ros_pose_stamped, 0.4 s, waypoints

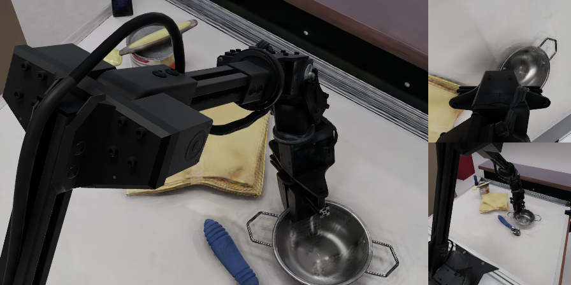R 354 -47 28, -17 -29 -94, -47 -82 34, 8. Camera 26 -170 621, 47 33 -82, 57 -82 0
pose: {position: {x: 0.3541, y: -0.0469, z: 0.0282}, orientation: {x: 0.953, y: -0.252, z: -0.043, w: 0.165}}
gripper: {position: 0.0076}

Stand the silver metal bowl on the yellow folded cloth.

pose: {position: {x: 0.3551, y: -0.0352, z: 0.0559}, orientation: {x: 0.958, y: -0.229, z: -0.038, w: 0.165}}
gripper: {position: 0.0000}
